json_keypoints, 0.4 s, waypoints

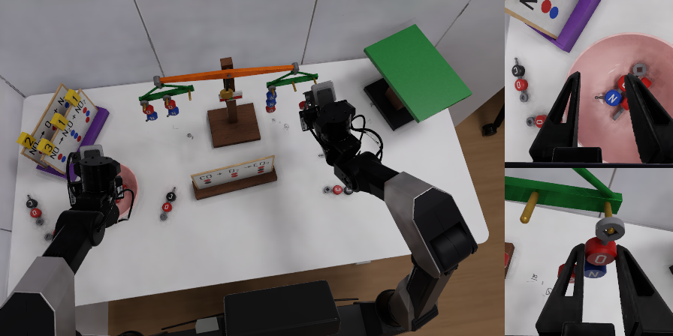R 492 -194 179, 92 -1 -38, 5 -99 15, 24. L 380 338 131, 62 36 -70, 13 -93 -35, 39. Camera 84 16 944, 32 -5 -95, -15 -99 0
{"right": {"points": [381.2, -192.8, 224.6, 491.0, -172.4, 175.5, 493.3, -215.4, 182.3]}, "left": {"points": [306.4, 295.7, 215.4, 384.3, 310.8, 120.6, 376.6, 365.8, 141.7]}}

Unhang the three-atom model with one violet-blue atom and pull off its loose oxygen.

{"right": {"points": [365.4, -195.4, 226.0, 475.8, -187.6, 178.4, 476.7, -207.4, 181.4]}, "left": {"points": [306.3, 295.7, 215.3, 384.2, 310.5, 120.4, 376.4, 366.1, 141.7]}}
